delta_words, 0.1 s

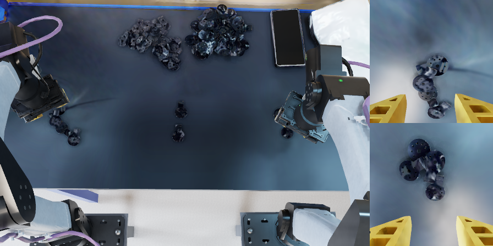R 239 781 223, 0 100 8, 87 4 -50, 38. L -308 793 268, -2 100 4, 87 -1 49, 40. Camera 854, 0 96 28, 100 0 0

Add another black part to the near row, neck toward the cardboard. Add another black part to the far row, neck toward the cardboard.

R down 9 away 1 tipaway 0 close 1 L left 3 down 20 near 19 tipnear 1 cw 1 close 1
